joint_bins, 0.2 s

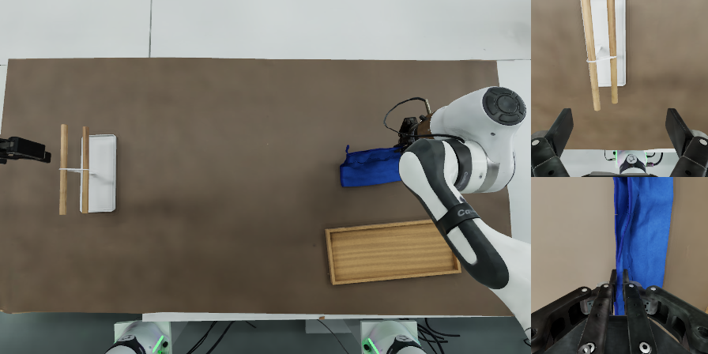R joints 10 14 -8 -109 3 124 85, 612 -373 101, 1 2 -100, -99 -11 -1, 9. L joints -4 1 7 -94 -1 92 7, 549 489 306, -7 -2 -100, 2 -100 2, 89. Camera 457 -3 878, 10 0 -100, 0 -100 0

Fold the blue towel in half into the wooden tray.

128 105 129 107 124 126 130 1 128 128 128 128 128 128 128 255
